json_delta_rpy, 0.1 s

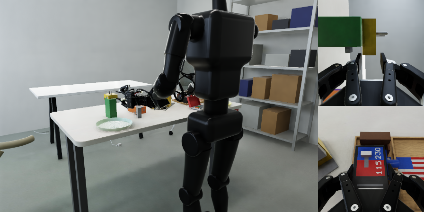R 492 -249 38, 72 -6 -69, -8 -100 0, 69. L 449 327 130, 95 30 0, 0 0 100, 39. Camera -728 878 369, 79 -57 -23, -59 -81 0

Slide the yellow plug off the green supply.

{"right": {"grip": 0.32}, "left": {"position": {"x": 0.8, "y": 2.8, "z": -0.4}, "grip": 0.45}}
